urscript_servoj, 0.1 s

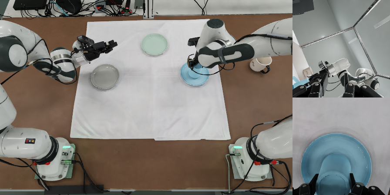R joints 5 17 21 -128 -11 142 24, 485 -285 83, 0 -2 -100, 20 -98 1, 62. L joints -3 33 -5 -126 -111 79 91, 535 201 257, 17 -92 34, -42 25 88, 36. Camera -93 11 1018, 38 2 -93, 0 -100 -2
servoj([0.0957, 0.3011, 0.3602, -2.2256, -0.1942, 2.4855, 0.4107]) # right
rq_move(77) # right
servoj([-0.0454, 0.5778, -0.0789, -2.2017, -1.9291, 1.3874, 1.5798]) # left
rq_move(153) # left

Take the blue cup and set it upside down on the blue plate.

servoj([0.0965, 0.3101, 0.3550, -2.2419, -0.2028, 2.5252, 0.4193]) # right
rq_move(193) # right
rq_move(152) # left
